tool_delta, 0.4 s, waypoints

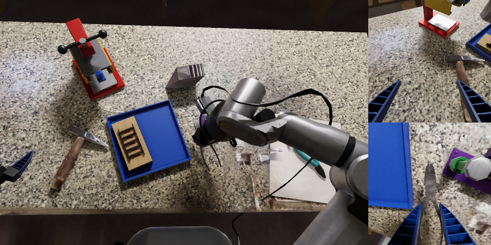R 113 783 223, -15 99 4, 93 13 36, 33. L -439 718 177, 28 60 75, 94 -1 -35, 102. Camera 848, 5 94 35, 100 -6 0

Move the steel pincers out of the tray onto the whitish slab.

R416639473495503522467
